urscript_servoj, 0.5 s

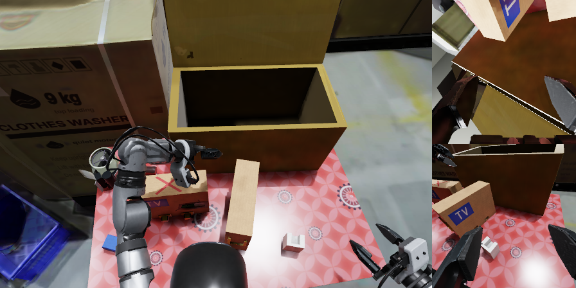R joints 26 -52 -78 -3 42 43 84, 166 -354 259, 84 46 -28, 46 -88 -7, 80. L joints -104 38 -28 54 87 -87 -5, 391 28 270, 38 -67 -63, 44 73 -51, 80. Camera 3 0 899, 55 1 -83, 0 -100 0
servoj([0.4452, -0.9134, -1.3559, -0.0577, 0.7348, 0.7463, 1.4744]) # right
rq_move(0) # right
servoj([-1.8206, 0.6697, -0.4937, 0.9465, 1.5104, -1.5128, -0.0951]) # left
rq_move(0) # left

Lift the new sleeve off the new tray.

servoj([-2.0421, 0.6651, -1.3719, 0.9609, 1.9625, -1.1969, 1.0864]) # left
